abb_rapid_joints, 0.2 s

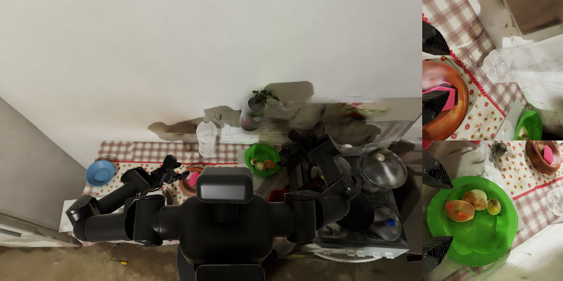R joints -30 -50 37 -62 -13 12 71, 434 -351 100, 4 59 -81, 90 -38 -23, 72. L joints -7 67 -45 -115 46 20 -1, 382 187 119, 51 -51 -69, -71 -70 0, 55. Camera -155 39 1399, 49 -1 -87, -2 -100 -1
T_ROB_R: MoveAbsJ [-30.0,-50.1,37.4,-61.8,-12.7,11.9,71.5], vmax, fine, tool0;
T_ROB_R: g_MoveTo 72.2;
T_ROB_L: MoveAbsJ [-7.2,66.9,-45.4,-114.7,46.3,20.5,-0.6], vmax, fine, tool0;
T_ROB_L: g_MoveTo 54.6;

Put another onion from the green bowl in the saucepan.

T_ROB_R: MoveAbsJ [-33.4,-47.5,39.6,-56.7,-9.8,9.2,74.6], vmax, fine, tool0;
T_ROB_R: g_MoveTo 72.7;
T_ROB_L: g_MoveTo 55.0;
